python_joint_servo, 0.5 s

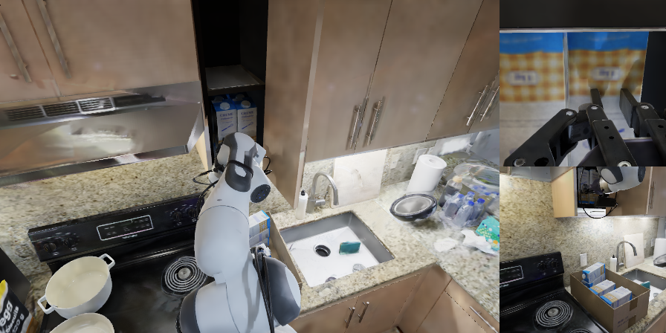R joints -60 -26 59 -115 140 160 -118, 681 71 668, 99 14 -2, -14 99 0, 26. Camera -253 157 1198, 81 -15 -57, -18 -98 -1
arm.servo_j([-1.049, -0.462, 1.034, -2.010, 2.451, 2.795, -2.058])
arm.gripper.move(0.026)

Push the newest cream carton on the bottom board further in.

arm.servo_j([-1.202, -0.369, 1.209, -1.910, 2.479, 2.855, -2.137])
